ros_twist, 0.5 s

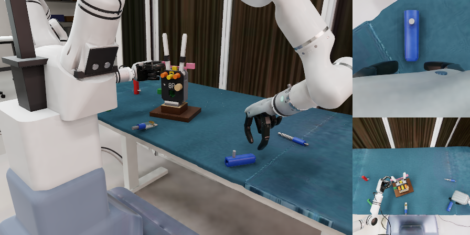R 319 -366 54, -22 14 -97, 54 84 0, 37, tips -11 95 124, -26 124 149, -24 69 86, -40 74 73, -55 78 62. L 473 122 195, 30 -92 26, 95 32 1, 11, tips -13 98 113, 3 113 148, 10 72 83, 28 75 80, 45 79 71. Camera -314 -648 377, 70 63 -35, 67 -74 0

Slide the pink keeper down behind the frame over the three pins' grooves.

right_twist: {linear: {x: 0.000, y: 0.000, z: 0.000}, angular: {x: 0.00, y: 0.00, z: 0.00}}
right_gripper: {position: 0.044}
right_thumb: {thumb_x: 0.000, thumb_y: 0.000, thumb_z: 0.000}
right_index: {index_x: 0.000, index_y: 0.000, index_z: 0.000}
right_middle: {middle_x: 0.000, middle_y: 0.000, middle_z: 0.000}
right_ring: {ring_x: 0.000, ring_y: 0.000, ring_z: 0.000}
right_little: {little_x: 0.000, little_y: 0.000, little_z: 0.000}
left_twist: {linear: {x: -0.002, y: -0.001, z: -0.001}, angular: {x: 0.00, y: -0.01, z: 0.00}}
left_gripper: {position: 0.026}
left_thumb: {thumb_x: 0.001, thumb_y: -0.002, thumb_z: 0.005}
left_index: {index_x: 0.000, index_y: 0.007, index_z: 0.002}
left_middle: {middle_x: 0.000, middle_y: 0.000, middle_z: 0.000}
left_ring: {ring_x: 0.000, ring_y: 0.000, ring_z: 0.000}
left_little: {little_x: 0.000, little_y: 0.000, little_z: 0.000}
